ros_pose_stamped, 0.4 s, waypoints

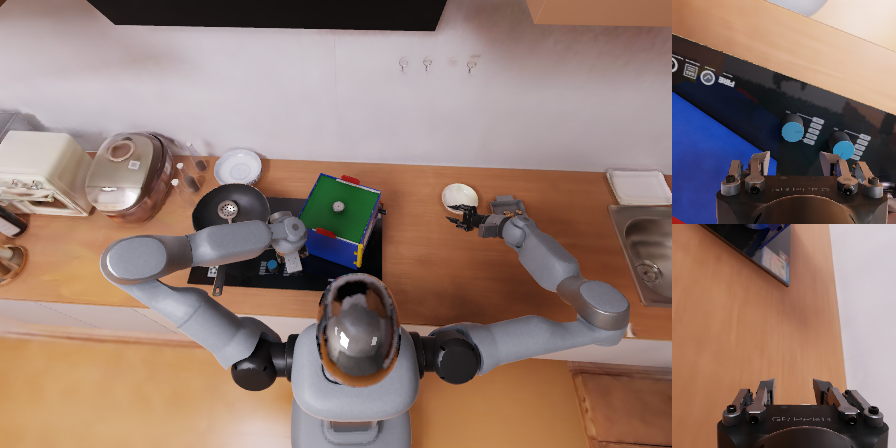R 561 -389 95, 64 50 -58, 69 -4 72, 39. L 352 181 166, 20 5 -98, -26 97 0, 53. Camera -138 24 1257, 49 1 -87, -2 -100 -2
right_pose: {position: {x: 0.5611, y: -0.3889, z: 0.0953}, orientation: {x: 0.568, y: 0.685, z: 0.446, w: 0.099}}
right_gripper: {position: 0.0394}
left_pose: {position: {x: 0.3517, y: 0.1806, z: 0.1664}, orientation: {x: -0.129, y: 0.986, z: 0.013, w: 0.103}}
left_gripper: {position: 0.0534}

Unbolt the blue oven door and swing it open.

right_pose: {position: {x: 0.5358, y: -0.2892, z: 0.1132}, orientation: {x: 0.396, y: 0.698, z: 0.575, w: 0.155}}
right_gripper: {position: 0.0404}
left_pose: {position: {x: 0.3516, y: 0.1807, z: 0.1661}, orientation: {x: -0.129, y: 0.986, z: 0.012, w: 0.103}}
left_gripper: {position: 0.0536}
